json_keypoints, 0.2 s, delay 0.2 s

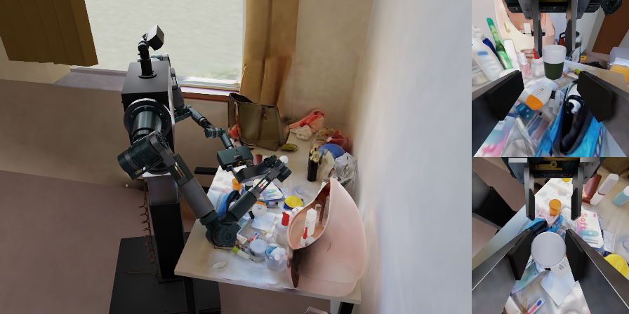R 378 -132 186, -17 62 -76, 96 26 -1, 37. L 369 -75 162, 25 -93 -27, -97 -26 -1, 63. Camera 149 -1369 1162, 11 82 -56, 99 -14 0
{"right": {"points": [399.4, -206.4, 278.0, 351.2, -139.2, 186.6, 405.7, -124.3, 186.2]}, "left": {"points": [339.0, 36.8, 194.2, 328.9, -85.6, 161.9, 409.3, -64.1, 162.5]}}

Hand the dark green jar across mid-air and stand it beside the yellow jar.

{"right": {"points": [398.9, -201.5, 279.0, 352.7, -133.7, 187.7, 402.6, -119.8, 187.4]}, "left": {"points": [339.3, 21.1, 191.3, 330.4, -101.3, 159.7, 409.4, -79.7, 159.9]}}
